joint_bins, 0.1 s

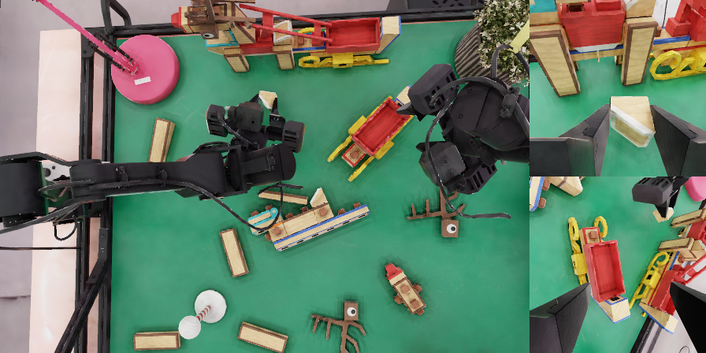R joints -19 71 62 -47 1 -60, 114 -161 209, 20 54 -82, 71 50 50, 65. L joints 9 114 57 -1 -52 -51, 192 79 69, 83 -20 -52, -23 -97 2, 31. Camera 13 -20 822, 5 13 -99, 0 -99 -13

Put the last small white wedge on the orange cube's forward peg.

128 128 128 128 128 128 215 131 116 128 108 148 116 55
